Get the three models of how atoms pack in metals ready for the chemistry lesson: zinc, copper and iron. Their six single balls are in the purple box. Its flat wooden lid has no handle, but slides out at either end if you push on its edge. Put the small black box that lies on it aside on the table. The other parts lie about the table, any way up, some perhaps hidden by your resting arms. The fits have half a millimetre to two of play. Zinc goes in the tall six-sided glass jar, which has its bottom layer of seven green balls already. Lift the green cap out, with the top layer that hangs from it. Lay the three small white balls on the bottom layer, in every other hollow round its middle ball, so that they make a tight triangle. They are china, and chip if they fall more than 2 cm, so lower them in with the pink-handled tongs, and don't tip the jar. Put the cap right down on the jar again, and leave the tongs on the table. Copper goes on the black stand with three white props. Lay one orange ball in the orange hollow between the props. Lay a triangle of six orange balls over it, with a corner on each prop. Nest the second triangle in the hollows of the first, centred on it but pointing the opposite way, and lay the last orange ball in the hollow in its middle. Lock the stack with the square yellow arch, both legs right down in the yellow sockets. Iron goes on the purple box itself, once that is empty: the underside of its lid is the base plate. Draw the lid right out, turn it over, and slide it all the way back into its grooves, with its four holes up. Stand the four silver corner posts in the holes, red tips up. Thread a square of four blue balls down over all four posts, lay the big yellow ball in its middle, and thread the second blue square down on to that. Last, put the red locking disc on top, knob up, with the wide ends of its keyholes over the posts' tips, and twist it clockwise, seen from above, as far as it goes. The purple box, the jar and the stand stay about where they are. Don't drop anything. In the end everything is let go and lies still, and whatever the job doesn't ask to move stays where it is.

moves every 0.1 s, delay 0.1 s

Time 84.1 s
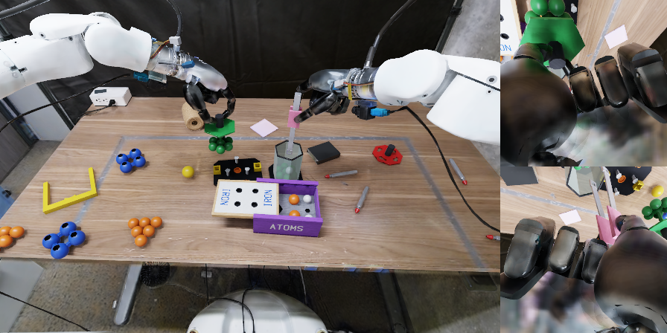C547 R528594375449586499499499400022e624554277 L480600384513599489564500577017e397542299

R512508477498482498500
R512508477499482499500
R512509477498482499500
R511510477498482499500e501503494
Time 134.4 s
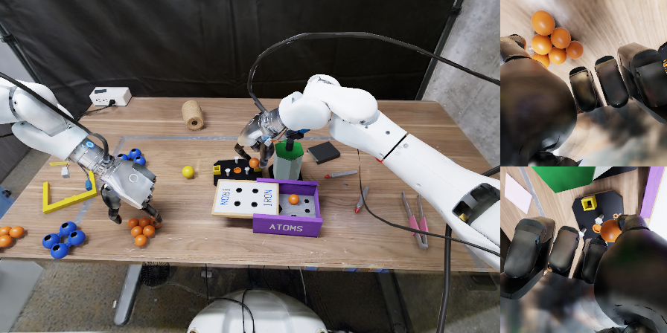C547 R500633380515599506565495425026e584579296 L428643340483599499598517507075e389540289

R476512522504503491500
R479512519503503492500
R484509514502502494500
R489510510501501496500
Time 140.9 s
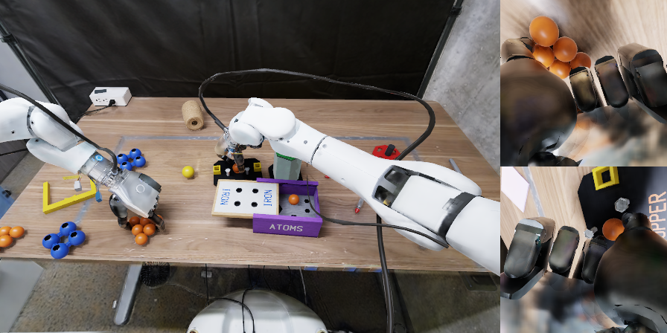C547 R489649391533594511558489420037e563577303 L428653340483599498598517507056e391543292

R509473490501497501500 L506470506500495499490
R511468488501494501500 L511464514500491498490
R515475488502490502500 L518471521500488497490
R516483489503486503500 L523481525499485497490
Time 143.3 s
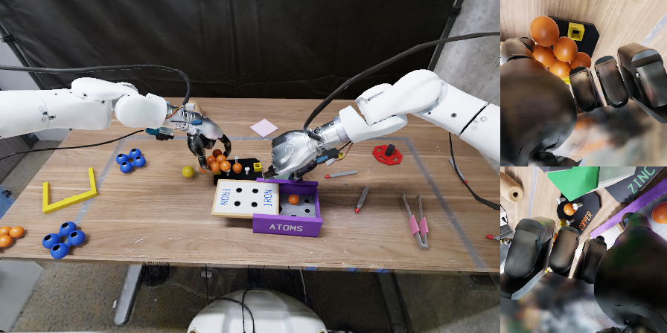C547 R522631363491593536600508504037e610561293 L477635384503598483549513586056e401544303

R514499489501489501500e511483500 L526496519500494508490e522504519
R515499492501490500500 L527495517500495507490e523505518
R511499494501493501500 L522496512500497505490
R507502496501495501500 L514504507500498504490
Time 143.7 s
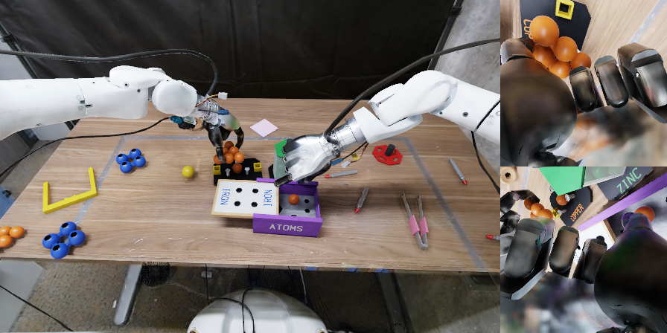C547 R526631360485592536598510516037e612558293 L485634389496598482542518589056e407545308

R506506498501496500500 L508508506
R504506497500496500500 L505509504500499502490
R504505499 L503509503
R503504499501498501500 L504507502
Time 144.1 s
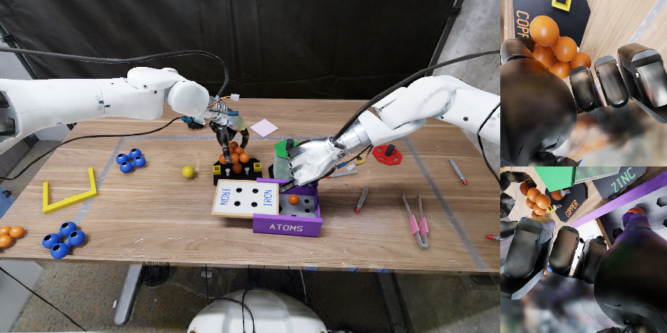C547 R528634359483592535597510521037e613557293 L487637391493598482540519590056e412546311

R503503499501497501500 L503507502500499501490
R504504498 L504507503
R504505498500498500500 L504507503500499502490
R503502500 L502504502
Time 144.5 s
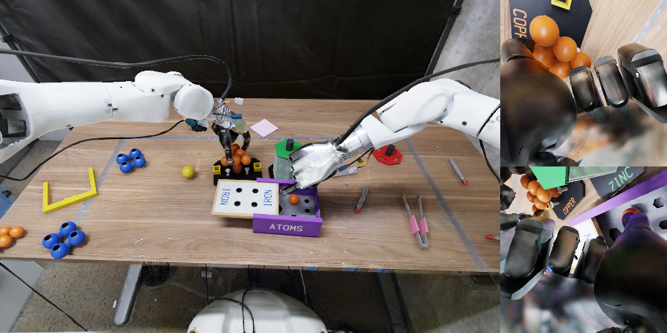C547 R528635358481591536596511525037e613557293 L487640392491598482538520590056e414547312

R502501500 L502501500
R502499502
R502499502
R502499502
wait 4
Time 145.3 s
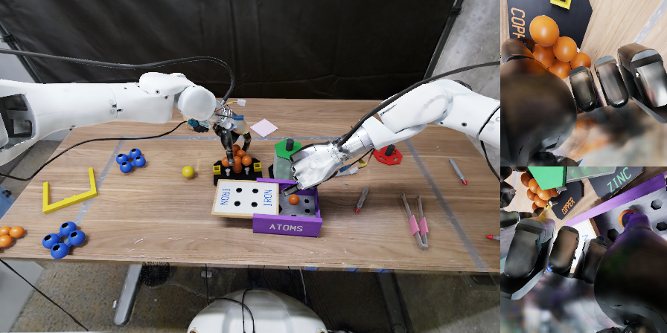C547 R529636358481591536596511525037e613557293 L488640391490598482538520590056e415548312

hold
L500503500
L501506499500500499490
L501508499
L500509499500500498490
L500508499
L500509499
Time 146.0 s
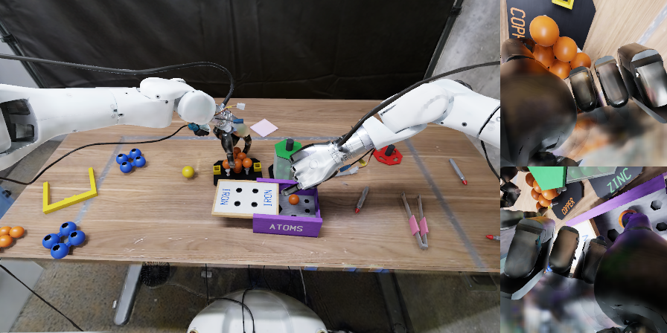C547 R529636358481591536596511525037e613557293 L488644391492598482538520590056e415549312

L499506500
L500503500
hold
L500500500500500499521
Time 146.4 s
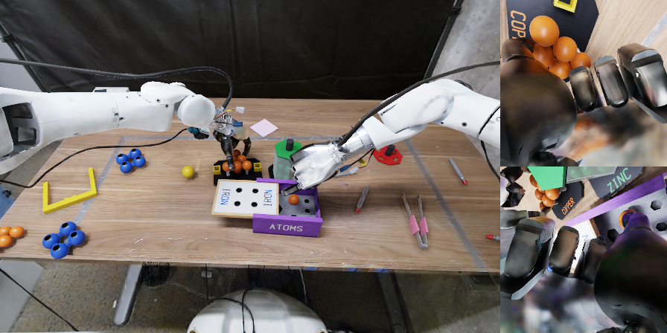C547 R529636358481591536596511525037e613557293 L488645391492598482538520590056e415550311

L500500500500500499521
L500500500500500500512
hold
hold
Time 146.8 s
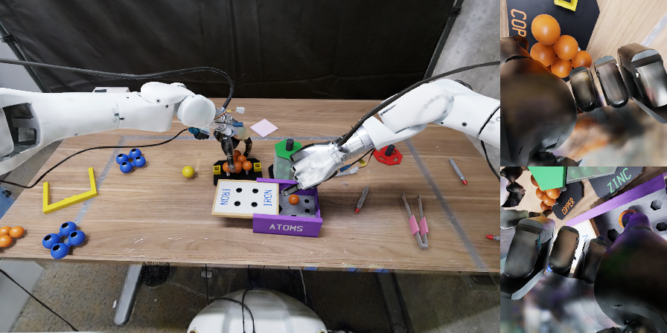C547 R529636358481591536596511525037e613557293 L488645391493598482539520590070e415550311

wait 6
L500490500
L500480500
L500466502501496499500
L499457503502492499500
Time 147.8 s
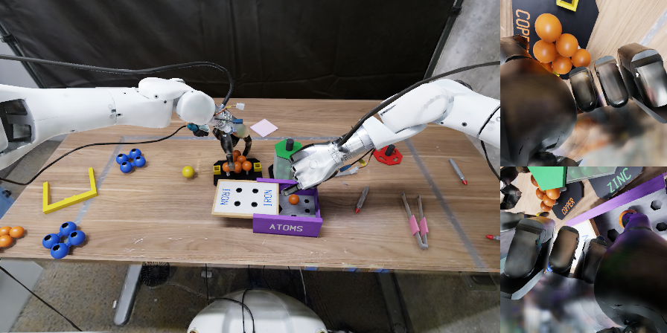C547 R529636358481591536596511525037e613557293 L488639390493598481536520591070e412548311

L493458499504487498506
L488463496505484498506
L479472490504482498500
L475477487504481498500
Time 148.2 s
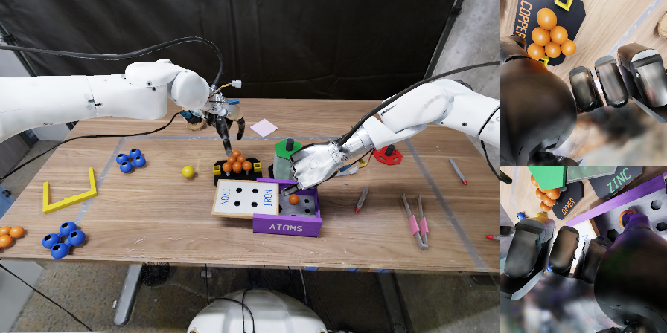C547 R529636358481591536596511525037e613557293 L483624389499599486516514598074e405544306

L470483486504481498500
L470489484504482497500
L468493484504481497500
L468496483504481498500
